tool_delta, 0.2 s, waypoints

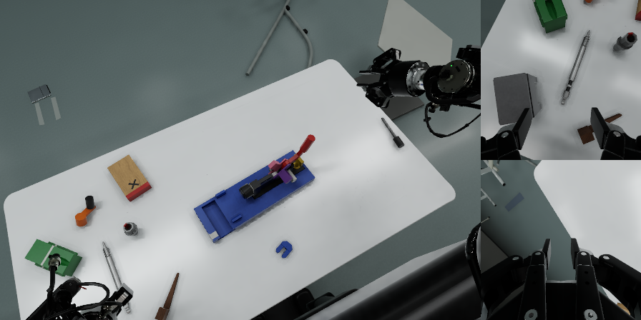R 316 641 551, -36 71 60, -17 59 -79, 29. L -272 709 14, -26 93 24, 65 -1 76, 74. Camera 847, 0 89 45, 100 0 0

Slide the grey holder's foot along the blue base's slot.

R500500500500500500501 L502471498504500493501
